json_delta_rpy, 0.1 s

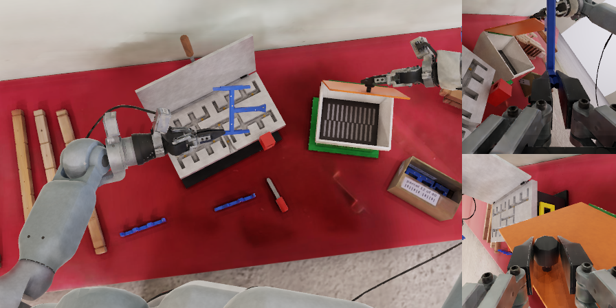R 575 -176 262, -5 84 -54, 43 -47 -77, 24. L 395 136 290, 38 -92 -9, -54 -30 79, 8. Camera 122 68 1431, 20 3 -98, 16 -99 0

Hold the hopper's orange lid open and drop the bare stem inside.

{"right": {"grip": 0.00}, "left": {"position": {"x": 3.3, "y": -19.7, "z": -9.6}, "rotation": {"roll": 1.4, "pitch": 5.3, "yaw": 1.2}, "grip": 0.00}}
